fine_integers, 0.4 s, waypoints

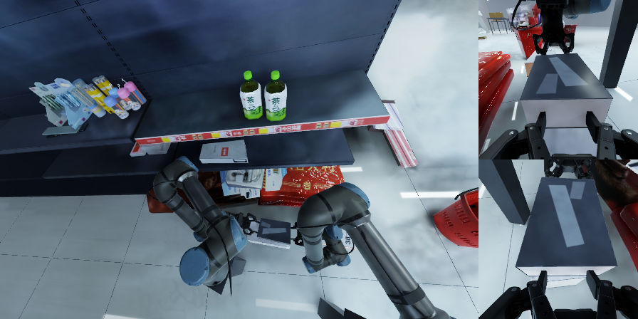R 312 6 278, -15 62 -77, 97 24 0, 61. L 270 218 270, 10 -93 -35, -99 -10 -1, 61. Camera 121 39 1493, 42 35 -84, 38 -90 -19
31228,563,27774,-15670,-20001,-5660,6098,27042,21752,26970,15561,-14120,10889,6062

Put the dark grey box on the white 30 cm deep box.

30737,2661,26219,-15576,-20072,-5730,6021,26166,23285,25415,15579,-13934,10969,5960
